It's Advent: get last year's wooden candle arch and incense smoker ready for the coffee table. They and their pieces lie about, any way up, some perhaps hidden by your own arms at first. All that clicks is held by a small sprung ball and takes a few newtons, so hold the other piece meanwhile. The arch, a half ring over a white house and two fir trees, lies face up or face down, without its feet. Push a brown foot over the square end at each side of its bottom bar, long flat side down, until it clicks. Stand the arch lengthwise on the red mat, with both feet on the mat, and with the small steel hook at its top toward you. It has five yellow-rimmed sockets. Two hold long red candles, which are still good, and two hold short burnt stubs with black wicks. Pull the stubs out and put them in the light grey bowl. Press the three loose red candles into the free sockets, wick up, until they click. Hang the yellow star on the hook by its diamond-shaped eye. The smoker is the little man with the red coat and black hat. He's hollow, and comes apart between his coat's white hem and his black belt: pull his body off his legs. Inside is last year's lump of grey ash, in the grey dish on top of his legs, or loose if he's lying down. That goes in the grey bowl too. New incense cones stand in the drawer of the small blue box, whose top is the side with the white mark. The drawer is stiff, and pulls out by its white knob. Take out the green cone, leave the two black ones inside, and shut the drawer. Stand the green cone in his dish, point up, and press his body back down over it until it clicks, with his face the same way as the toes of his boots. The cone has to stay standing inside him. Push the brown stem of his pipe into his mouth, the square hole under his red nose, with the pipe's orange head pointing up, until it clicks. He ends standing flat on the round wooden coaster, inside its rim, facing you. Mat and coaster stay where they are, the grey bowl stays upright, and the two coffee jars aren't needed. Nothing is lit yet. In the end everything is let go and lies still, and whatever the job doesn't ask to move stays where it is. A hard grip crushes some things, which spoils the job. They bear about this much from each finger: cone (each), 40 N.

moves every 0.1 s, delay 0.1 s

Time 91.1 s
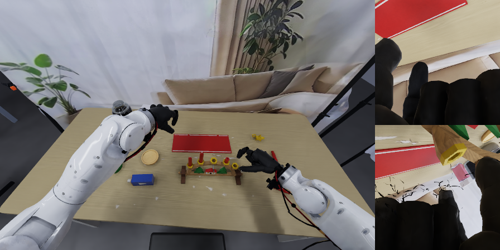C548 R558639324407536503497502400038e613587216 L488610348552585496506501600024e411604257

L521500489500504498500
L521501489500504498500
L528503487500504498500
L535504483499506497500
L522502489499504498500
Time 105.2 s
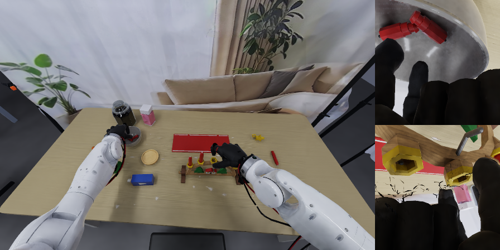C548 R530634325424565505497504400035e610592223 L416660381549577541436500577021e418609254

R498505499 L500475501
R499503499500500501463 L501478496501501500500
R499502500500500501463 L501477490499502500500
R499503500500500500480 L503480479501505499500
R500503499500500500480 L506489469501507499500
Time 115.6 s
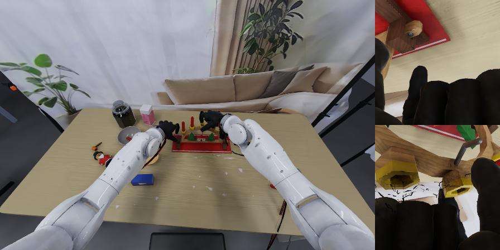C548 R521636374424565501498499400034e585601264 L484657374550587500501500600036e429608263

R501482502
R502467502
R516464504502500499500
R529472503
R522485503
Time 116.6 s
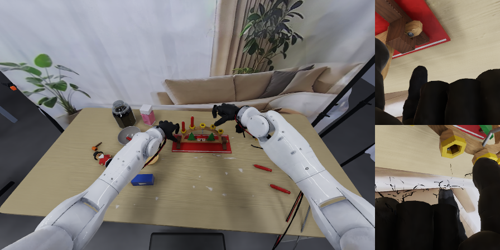C548 R538625374427568501498500400035e595596262 L484657374550587500501500600036e429608263

R529506501501500499500
R534507502
R524516502501501498500
R519525502
R516529500
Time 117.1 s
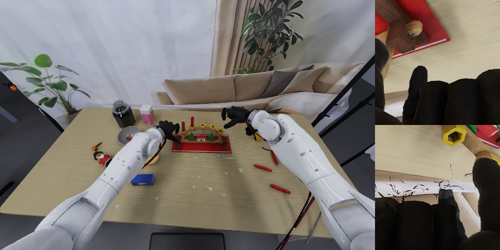C548 R550631374428570502498501400035e598594259 L484657374550587500501500600036e429608263

R515530501
R513530501500500499500
R511528501
R508519502
R505514503
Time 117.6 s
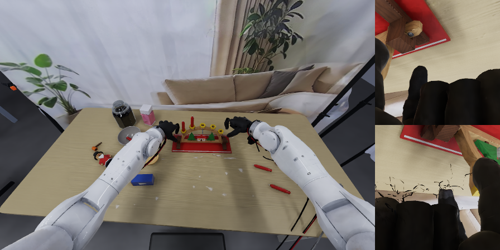C548 R556647373429571501499500400035e596596259 L484657374550587500501500600036e429608263

R503511503
R501510502
R501507503
R501504503
R501503503
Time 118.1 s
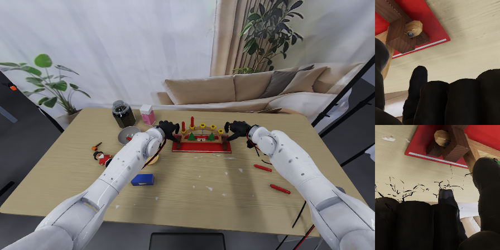C548 R557654373429571501498500400035e594597261 L484657374550587500501500600036e429608263

R501503503
R501503503
R501503503
R500500503
R500497503
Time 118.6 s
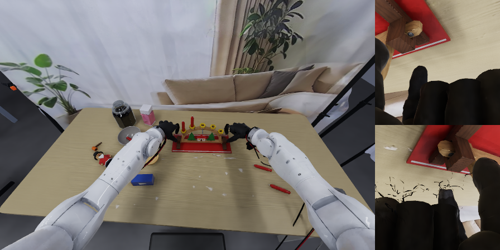C548 R558658373429571501498500400035e592597262 L484657374550587500501500600036e429608263

R500495504
R500495504
R500495503
R500497502
R500498502
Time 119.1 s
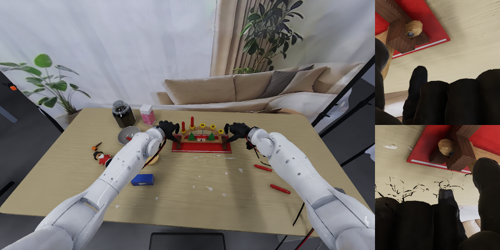C548 R558658373429571502498501400035e592597262 L484657374550587500501500600036e429608263

R500498501
hold
hold
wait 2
R498510500 L503510501
R496518500 L505518502500501499500
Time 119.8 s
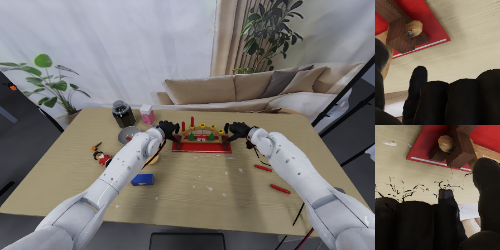C548 R558657374429571502498501400035e592597262 L484657374550587500501500600036e429608263

R495516499 L503516501
R496513500 L501513502
R496512501 L503511503
R496512499 L503511501501501501500
R497509500 L502508502
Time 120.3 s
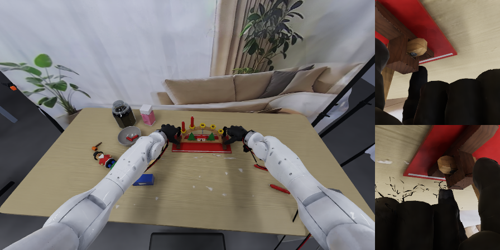C548 R556665374429571502498501400035e588599264 L486665375550586500502500600036e432607265

R498507500 L501507501
R498504500500501499463 L501504501500500500461
R498502500500501499463 L500502501500500500461
R498502499500500500482 L500501501500500500482
R498502499499499500482 L500501500500500500482
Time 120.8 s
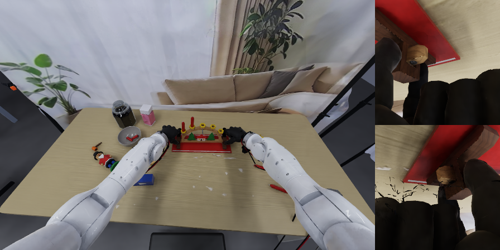C548 R555667374430571503497502400024e587599265 L487667375550587500502499600023e434607266

R498502499499499500482 L499502500500500500482
R498502499
R496502499 L501502500
R494502499 L503501500
R492502499 L504501499
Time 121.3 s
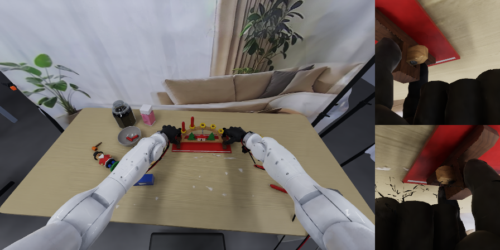C548 R555667374430571503497501400024e587599265 L487667375550587501502498600023e434607266

R491502498 L504501499
R492502498 L504501499
R492502497 L504501498
R492502497 L504501498
R492502497 L504501498
R492502497 L504501498
R492502497 L504501498
R492502497 L504501498
R492502497 L504501498
R492502497 L504501498
R492502497 L504501498
R496501499500499500524 L502501499500501500524
R500500501500500500524 L500500500500500500524
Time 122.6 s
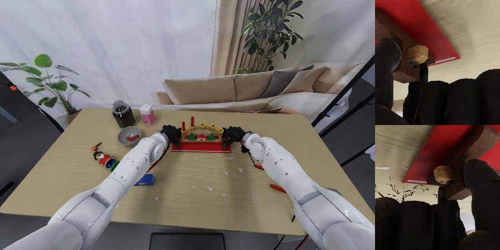C548 R555667375430572504496501400024e587599265 L487667376550587501501498600023e434607266

R499500501500500500516 L500500500500500500515
hold
R505484500 L495485500
R510470500500501500500 L491470500
R515468499501505500500 L479470499501501501500
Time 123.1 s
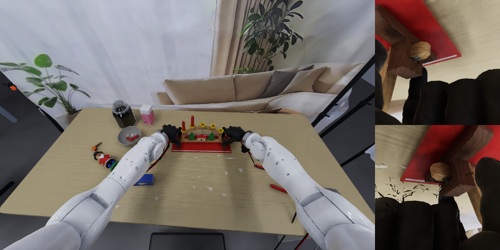C548 R555664374430572503496500400038e588599263 L486664375549587500502499600038e432607265

R516474496502509501500 L470478495502503503500
R512484495501507501500 L473488494501502503500
R512489495501508500500 L474492494501503503500
R515489494501511501500 L470494492501505504500
R517490492500511501500 L461495492501504505500
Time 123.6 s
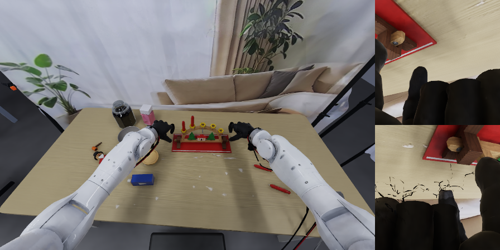C548 R563654372431571515481502402038e596599255 L474655372545589499507497600038e422607261

R511493495500507500500 L475496495501502503500
R511493496501507500500 L476497494501502503500
R514492494501511501500 L471496491501504504500
R518491493501513501500 L461496492501504505500
R510493496501507501500 L476496496501503503500
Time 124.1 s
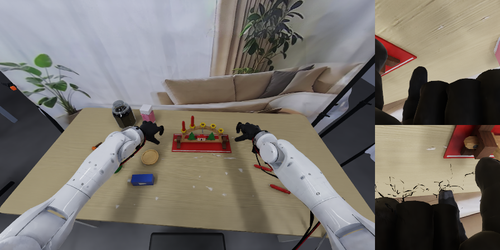C548 R570651369435570528463502407038e599599247 L459654368538592498514497599038e411604257

R511494496501507501500 L476497495501503503500
R516494495501511501500 L471498492502504504500
R518494493501512500500 L461499491502504505500
R510496496501507500500 L476499494501503503500
R510497497501507501500 L476499495500502503500
